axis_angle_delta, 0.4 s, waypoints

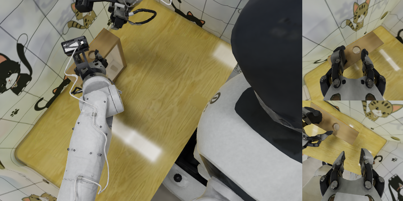R 510 -73 380, 35 16 -92, 50 -87 4, 45. L 538 56 309, 73 -45 -52, -54 -84 -3, 45. Camera 181 196 1023, 13 -19 -97, -81 -58 0

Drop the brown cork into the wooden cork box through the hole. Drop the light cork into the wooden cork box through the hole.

right position: 0.0 0.1 0.0; rotation: 0.80 -0.59 0.13 0.1; gripper: 4.5
left position: -1.7 6.0 3.4; rotation: 0.70 0.58 0.43 16.2; gripper: 4.5
